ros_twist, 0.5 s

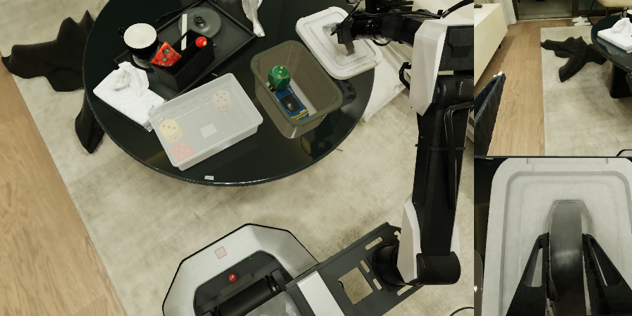R 564 -571 137, 74 -2 -68, -5 -100 -2, 24. L 123 328 265, 100 1 -2, 1 -100 -3, 101. Camera 162 -23 742, 32 -18 -93, -49 -87 0

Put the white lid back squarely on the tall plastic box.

right_twist: {linear: {x: -0.045, y: 0.105, z: 0.079}, angular: {x: 0.00, y: 0.00, z: 0.02}}
right_gripper: {position: 0.000}
left_twist: {linear: {x: 0.000, y: 0.000, z: 0.000}, angular: {x: 0.00, y: 0.00, z: 0.00}}
left_gripper: {position: 0.101}
